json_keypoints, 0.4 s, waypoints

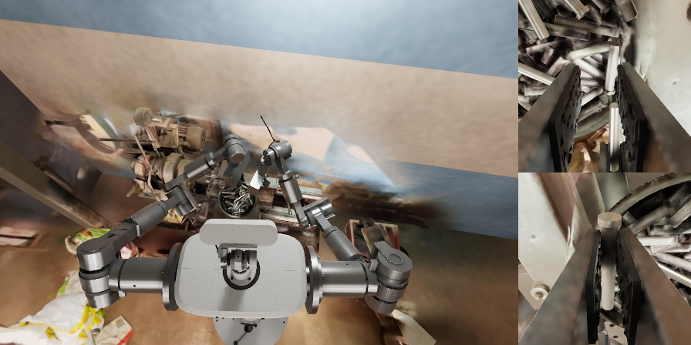R 473 -19 271, 9 17 -98, -92 39 -1, 7. L 492 52 285, -3 -7 -100, 92 -39 0, 19. Camera -126 -36 1414, 51 0 -86, 2 -100 1
{"right": {"points": [462.6, -39.4, 388.3, 485.7, -24.3, 270.8, 460.5, -13.5, 270.4]}, "left": {"points": [494.9, 60.4, 404.6, 509.5, 44.3, 285.0, 473.9, 59.2, 284.9]}}

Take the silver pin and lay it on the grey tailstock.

{"right": {"points": [486.0, -65.7, 373.6, 503.5, -48.6, 255.7, 484.5, -42.2, 255.5]}, "left": {"points": [484.8, 74.4, 403.5, 501.3, 57.0, 284.5, 476.8, 84.3, 282.7]}}
